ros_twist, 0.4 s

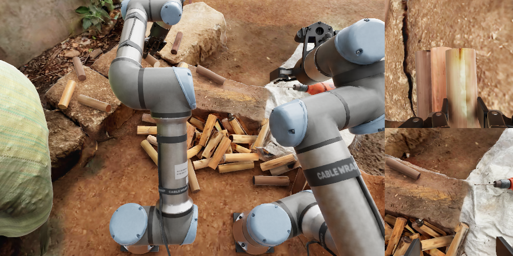R 377 -273 440, 50 -1 -87, 0 -100 1, 88. L 745 234 202, -23 50 -84, 59 -62 -53, 36. Camera -96 20 964, 50 0 -86, 0 -100 0

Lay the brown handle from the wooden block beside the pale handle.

right_twist: {linear: {x: 0.000, y: 0.000, z: 0.000}, angular: {x: 0.00, y: 0.00, z: 0.00}}
right_gripper: {position: 0.088}
left_twist: {linear: {x: -0.006, y: 0.012, z: -0.040}, angular: {x: 0.00, y: 0.00, z: 0.00}}
left_gripper: {position: 0.000}
